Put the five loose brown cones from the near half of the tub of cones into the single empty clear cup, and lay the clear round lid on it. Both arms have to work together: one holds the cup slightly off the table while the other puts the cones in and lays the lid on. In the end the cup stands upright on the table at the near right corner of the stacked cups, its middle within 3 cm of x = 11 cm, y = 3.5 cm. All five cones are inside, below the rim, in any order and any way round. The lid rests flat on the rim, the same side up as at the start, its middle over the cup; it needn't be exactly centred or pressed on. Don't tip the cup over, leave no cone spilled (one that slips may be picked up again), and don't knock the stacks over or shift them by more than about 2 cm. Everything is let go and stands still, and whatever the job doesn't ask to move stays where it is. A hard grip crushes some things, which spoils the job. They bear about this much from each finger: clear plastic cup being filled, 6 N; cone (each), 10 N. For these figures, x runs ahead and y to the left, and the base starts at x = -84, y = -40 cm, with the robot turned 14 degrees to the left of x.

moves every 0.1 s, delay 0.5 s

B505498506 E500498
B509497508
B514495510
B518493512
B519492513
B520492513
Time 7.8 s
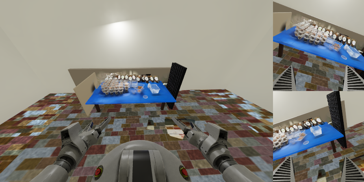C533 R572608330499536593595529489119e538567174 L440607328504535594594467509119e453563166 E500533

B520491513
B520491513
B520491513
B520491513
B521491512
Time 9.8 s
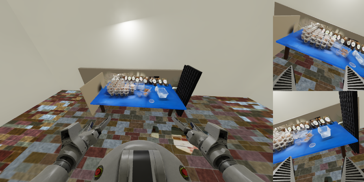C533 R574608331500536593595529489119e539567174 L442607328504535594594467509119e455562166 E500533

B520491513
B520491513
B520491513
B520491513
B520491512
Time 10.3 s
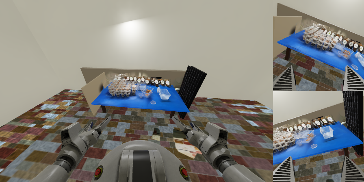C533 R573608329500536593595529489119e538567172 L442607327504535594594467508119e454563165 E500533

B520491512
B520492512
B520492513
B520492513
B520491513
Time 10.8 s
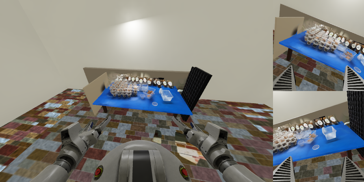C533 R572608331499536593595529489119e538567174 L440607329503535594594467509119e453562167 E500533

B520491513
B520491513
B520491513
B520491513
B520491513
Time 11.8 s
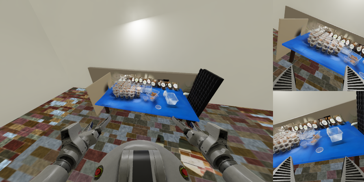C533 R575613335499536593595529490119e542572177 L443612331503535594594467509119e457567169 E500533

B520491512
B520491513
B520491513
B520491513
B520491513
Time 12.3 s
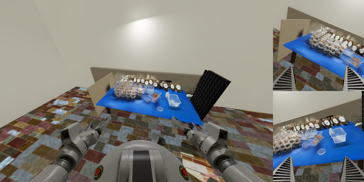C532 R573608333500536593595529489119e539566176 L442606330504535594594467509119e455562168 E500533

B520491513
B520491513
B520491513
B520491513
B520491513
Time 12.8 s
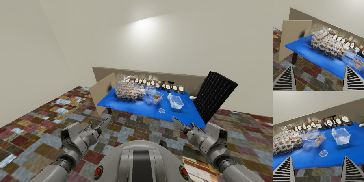C533 R576608331499536593595529490119e543566174 L445606328503535594594467509119e459562166 E500533

B520491513
B520491512
B519491512
B519491512
B519491513
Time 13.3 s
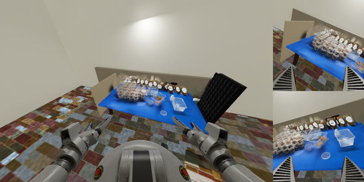C533 R573610330499536593595529490119e539569173 L442609327503535594594467509119e455564165 E500533

B520491513
B520491513
B520491513
B520491513
B520491513
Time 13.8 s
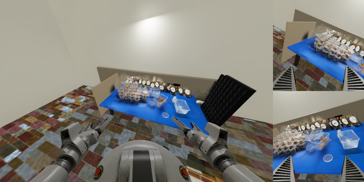C533 R572611331500536593595529489119e537569175 L441609329504535594594467508119e452565167 E500533

B520491513
B520492513
B520492513
B520492513
B520492513
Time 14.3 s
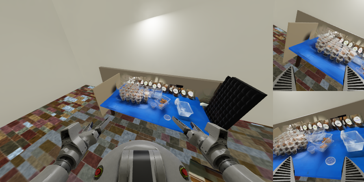C533 R574610332499536593595529489119e540568175 L443608329503535594594467509119e455564167 E500533

B520492513
B520492512
B520493512
B520493512
B521493513
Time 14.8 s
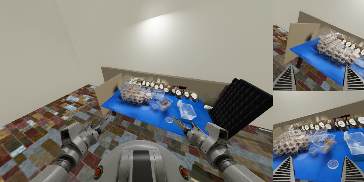C533 R573610330500536593595529489119e538568173 L442608328504535594594467508119e454564165 E500533

B521493513
B521493513
B521494513
B521494513
B521494513
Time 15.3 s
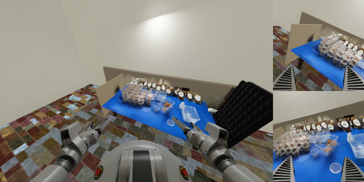C533 R573609330500536593595529489119e538568173 L442608328504535594594467508119e453563166 E500533

B521494513
B521493513
B521493513
B521493513
B521493513
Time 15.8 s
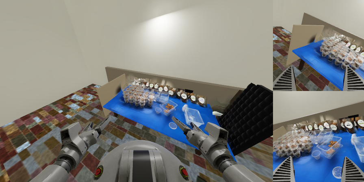C532 R573608331500536593595529489119e539567175 L442607329504535594594467508119e454563167 E500533

B520493512
B520493512
B520494512
B521494513
B521494513
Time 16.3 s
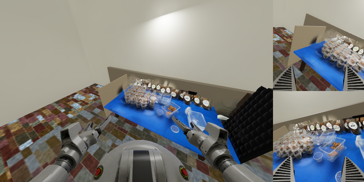C533 R572609331500536593595529489119e537568174 L440608329504535594594467508119e452563167 E500533

B521493513
B521493513
B521493513
B521493513
B516495509
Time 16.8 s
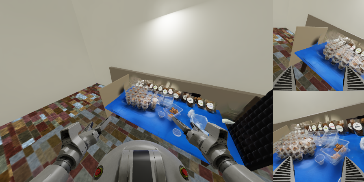C532 R573608332501536593595529488119e537566175 L442606331505535594594467507119e452562168 E500533

B512497506
B507498503
hold
hold
hold
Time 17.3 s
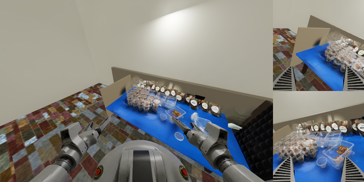C533 R574610332499536593595529490119e540568174 L442608329503535594594467509119e455564166 E500533

hold
R503505506496498498494 L513506505501504501500
R505510512492495497494 L526512510501508502500
R502504513494496498500e533540518 L521510509501507502500e468510505
R502502515495496498491e537543526 L521509510502507502493e465511507
R504508515492494496491 L529512511502510502493
R504508519491493495500 L533514513502511502500
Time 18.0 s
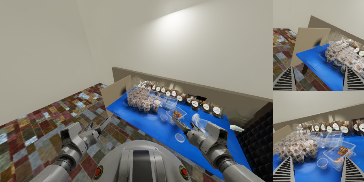C533 R574611331500537593595529489118e540570175 L443608329505535594594467507119e453564167 E500533

R502501515496496497500e528537546 L520508509502507502500
R503500516496496497491e528530551 L520508510502506502500
R508509514492495496491 L527512512502508503500
R509508519491494495500 L532514514502510503500
R511507513493496495500e571499527 L520508510502507502500
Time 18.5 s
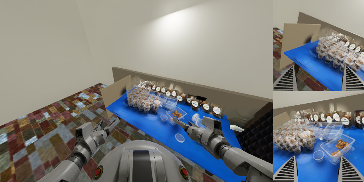C533 R577618336494553585597522493103e557593192 L457616334518533592595470492112e441571171 E500533

R514509514491496494492e570494534 L520508510502507502492
R515509517491495494492 L526512511502509503492
R514509520491494494500 L531514514502510503495
R510504514495496496500e548479518 L519508510502506502500
R511504514495497495491e549471515 L519508510502507502500
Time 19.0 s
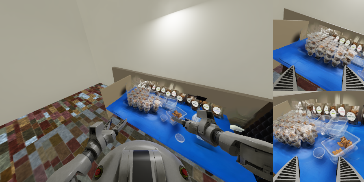C533 R577621341489561578598519498093e578603213 L469621339529532590594473479112e435580179 E500533

R507511512491495495491 L527512512502509503500
R512512515489494494500 L531514515502510503500
R511502514495497496500e535467521 L519509510502506502500
R511501515495497496492e534462519 L518509510502507502492
R508510512491495496492 L526512512502509503492
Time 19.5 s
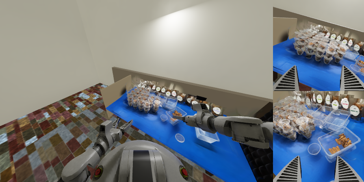C533 R581625348488571569599513503083e603597226 L480626343539531587592477467104e430586187 E500533

R512510516490494495500 L530514515502510504500
R510500515496497496500e521461523 L519508511502506502500
R511498517496497496491e519458524 L518509511502506502500
R509508514492495495491 L526512512502509503500
R514502522492495495496 L530514515503510503500
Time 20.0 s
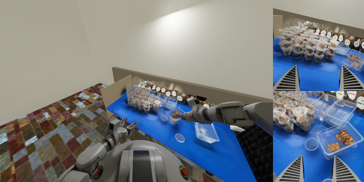C533 R584632352487583554599508511067e622579239 L494633348551530580586481452096e426594198 E500533

R514487526498497496500e498492533 L517508512502506502500
R512485529498497496491e489508538 L517508512502506502492
R506499522494495497491 L525511513502509503492
R505494529494494497500 L530514516503510503495
R502492523497496498500 L517507514503506502500
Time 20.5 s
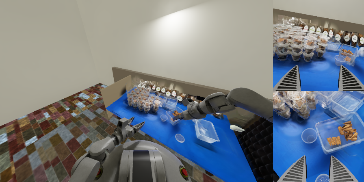C533 R587641355488592538598505518057e629565255 L508639353562530573578485440096e424600212 E500533

R503493523497496498492 L517507513502506502500
R507503519493495497492e497465535 L525511513502508503500
R511494529494495496500 L529513516503510503500
R509483532499497498500e494465532 L517507514503506502500
R504483532498497498491e489467534 L517506515503506502492
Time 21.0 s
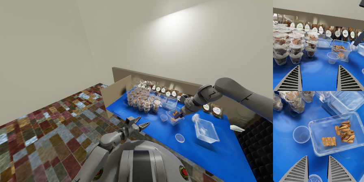C533 R591642362491596528597502524048e625565272 L518644357569530566571488430088e424604225 E500533

R505494527495496497491 L526511513502508503492
R504493532494494497500 L530512517502510503500
R499493521496496498500 L518505514502506502500
R497491519498497499495 L517505515503506502500
R500499511497497499495 L523509512503507502500
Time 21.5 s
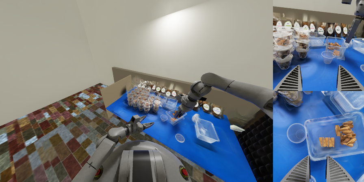C533 R594648365494599514595501531037e621554287 L530650362576531557561493421086e425606239 E500533

R500501508496498498500e484485517 L522508514502507502500
R499500508497498499500e485484515 L518504513502506501500
R497492516 L512502511502504501500
R498494510 L510502509502503501493
R500498503 L510502507501503501493
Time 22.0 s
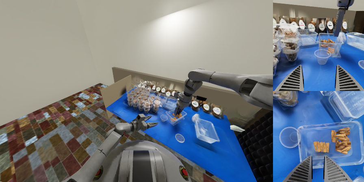C533 R597649373498600504593500538026e612545301 L542656366582533546550496414079e429606254 E500533

R500498502e499489503 L509502506501503501500
R500498502e499487503 L507501506
R499492509 L506501505501502501500
R500498502 L505501504
R503502498 L505501505501502500500
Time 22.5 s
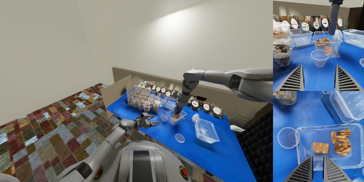C533 R597650375499600500592501540025e607541306 L550660370586533539542499409072e434604266 E500533

R502502497e499489502 L505501504
Re498487503 L504500504501501501500
R499494507 L503499503
R500499502 L501500502
R502501498
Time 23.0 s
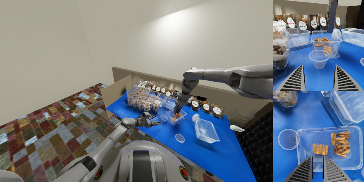C533 R597649376499600501592500540025e607539307 L553661371587534537539500408072e436603271 E500533

R501502498
hold
hold
hold
hold
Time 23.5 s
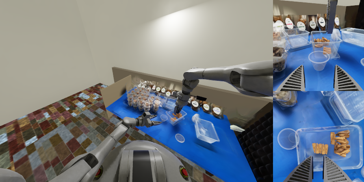C533 R597649376499600501592500540025e607536307 L555661372587534536538500408072e437603273 E500533

hold
hold
R498504505497501504492 L508506504
R495509510495503508492 L517511508
R493517512495504508500 L523509510
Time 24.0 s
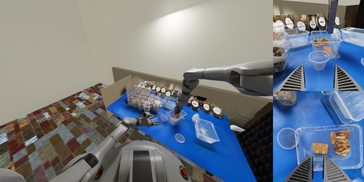C533 R597649376499600500592501540025e605537308 L554661372587534536538501408072e438602274 E500533

R492525511495503508500 L523507511
R493529504497501504500 L520504509
R491530498e464544501 L516501508
R493528494e480529497 L513500507
R498524490497501501500 L510500505
R499519491 L508499504
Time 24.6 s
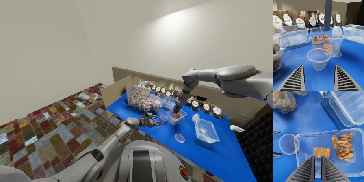C533 R596652380489599496593512535016e597542312 L560667374587535536538500408072e443601278 E500533

R496513495e501505498 L507499503
R496511495e503502498 L506499503
R499510493e505502498 L506498503
R500511492e507502497 L505498503
R499511492e509501497 L505499502
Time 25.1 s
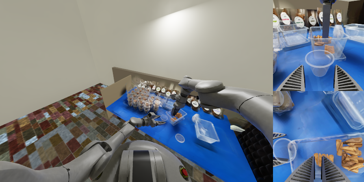C533 R594662381486599495593515535016e582558314 L567669377587535536538500408072e450597285 E500533

R498511492e511500497 L505499502
R499508494e511499497 L505498502
R501501501e509496499 L503497502
R500502499e509497499 L501498501
R500503497e510497498 L500498501
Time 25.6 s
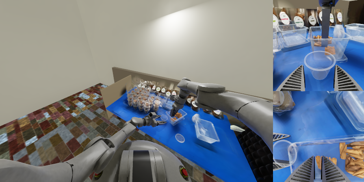C533 R592665381486599495592515535016e579560314 L569670378587535536538500408072e453595288 E500533

R500504495e512497498 L501498500
R501502498e512496498
R502496506e508494500
Re510496499
R501503497e512496498
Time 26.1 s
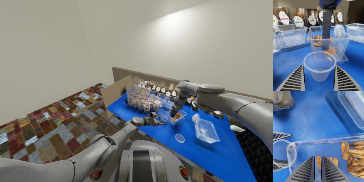C533 R591667380486599495592515535016e579561313 L570670379587534536538500408072e455594290 E500533

Re512495498
Re511495499
Re511495499
R500502499500500500500 L500500500500500500486
R500505497500501499500 L500500500500500500486
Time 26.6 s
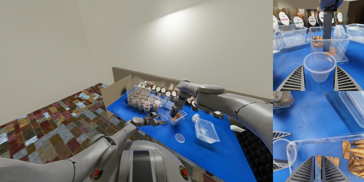C533 R591668379486599494592515535016e579562313 L570670379587534536538501408072e455594290 E500533

R499507497 L500500500500500500493
R496506498
R496506499
R497505499
R498506498
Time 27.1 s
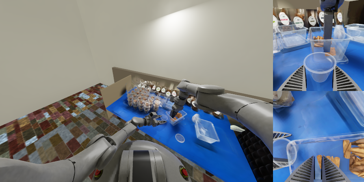C533 R591668379486599494593515534016e579562313 L570670379587534536538501408061e455594290 E500533

R498506498
R499504499500500500494 L500500500500500500494
R499501500500500501494 L500500500500500500494
hold
hold
